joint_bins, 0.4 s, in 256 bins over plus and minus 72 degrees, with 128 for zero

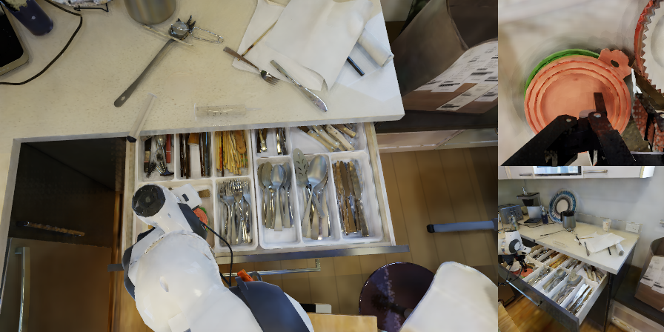R joints 31 20 5 -140 -6 161 49, 380 297 -133, -1 1 -100, 13 99 1, 30. Camera 275 83 858, 28 2 -96, 7 -100 0

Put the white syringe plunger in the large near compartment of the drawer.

127 124 129 127 129 125 127 88
